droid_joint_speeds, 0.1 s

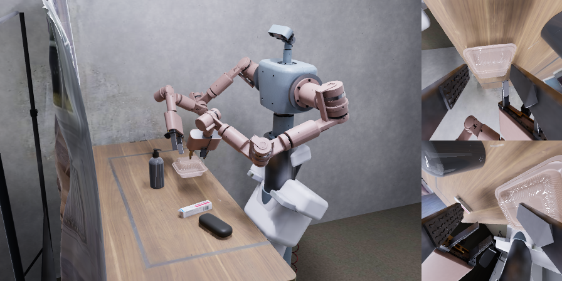R joints -48 69 74 -84 67 103 60, 487 -173 145, 4 61 -79, -52 -67 -54, 82. L joints 19 92 140 69 -71 -84 37, 418 -77 138, 5 -60 -80, 99 -6 11, 61. Camera 995 1671 889, -33 -88 -34, -94 35 0

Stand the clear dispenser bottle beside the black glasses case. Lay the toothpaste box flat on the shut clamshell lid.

[0.08, 0.16, 0.44, 1.05, 0.08, -0.33, 0.96, 0.00, 0.00, 0.00, 0.00, 0.00, 0.00, 0.00, 0.00, 0.25]
